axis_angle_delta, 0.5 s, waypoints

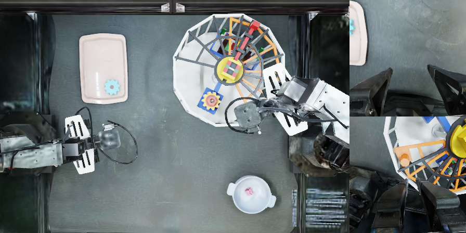R 136 -242 229, 0 -1 -100, 93 38 -1, 11. L 21 238 94, 2 -10 -99, -97 -23 0, 60. Camera 113 0 897, -3 -1 -100, 0 -100 1

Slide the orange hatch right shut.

right position: -1.3 1.3 -3.4; rotation: -0.07 0.15 -0.99 4.9; gripper: 1.1
left position: 0.0 0.0 0.0; rotation: -0.36 -0.93 -0.02 0.4; gripper: 6.0
